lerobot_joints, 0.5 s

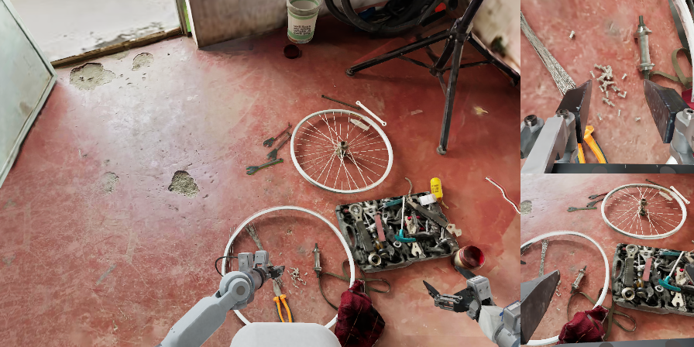R joints -133 51 108 123 52 -33 -51, 303 -442 523, 75 32 -58, 39 -92 1, 101. L joints 58 -64 12 -104 -81 34 -40, 404 -26 172, 42 -46 -78, -9 -88 47, 44. Camera 42 34 1524, 49 1 -87, 2 -100 0
{"right_j1.pos": -132.7, "right_j2.pos": 51.4, "right_j3.pos": 108.4, "right_j4.pos": 122.9, "right_j5.pos": 51.8, "right_j6.pos": -33.3, "right_j7.pos": -51.1, "right_grip.pos": 100, "left_j1.pos": 57.8, "left_j2.pos": -64.2, "left_j3.pos": 12.3, "left_j4.pos": -103.9, "left_j5.pos": -80.8, "left_j6.pos": 33.7, "left_j7.pos": -39.9, "left_grip.pos": 43}

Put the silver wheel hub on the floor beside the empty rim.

{"right_j1.pos": -132.7, "right_j2.pos": 51.4, "right_j3.pos": 108.4, "right_j4.pos": 122.9, "right_j5.pos": 51.8, "right_j6.pos": -33.3, "right_j7.pos": -51.1, "right_grip.pos": 100, "left_j1.pos": 46.2, "left_j2.pos": -79.9, "left_j3.pos": 20.3, "left_j4.pos": -76.7, "left_j5.pos": -82.8, "left_j6.pos": 28.1, "left_j7.pos": -34.5, "left_grip.pos": 43}
